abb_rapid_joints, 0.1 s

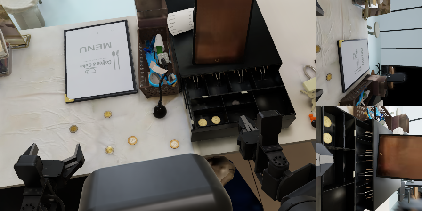R joints 41 -26 -13 -150 -39 40 -22, 347 -277 112, 88 1 -48, 1 -100 0, 0. L joints 43 13 6 -147 12 25 -1, 354 224 136, 95 -15 -27, -15 -99 0, 107. Camera 7 -9 891, 48 -5 -88, -14 -99 -2
T_ROB_R: MoveAbsJ [41.3,-26.2,-12.7,-149.6,-39.2,39.8,-21.8], vmax, fine, tool0;
T_ROB_R: g_MoveTo 0.0;
T_ROB_L: MoveAbsJ [42.9,13.0,5.7,-146.9,11.9,24.7,-0.9], vmax, fine, tool0;
T_ROB_L: g_MoveTo 106.6;

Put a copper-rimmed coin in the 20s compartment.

T_ROB_R: MoveAbsJ [41.2,-26.2,-13.3,-150.3,-39.0,39.7,-21.8], vmax, fine, tool0;
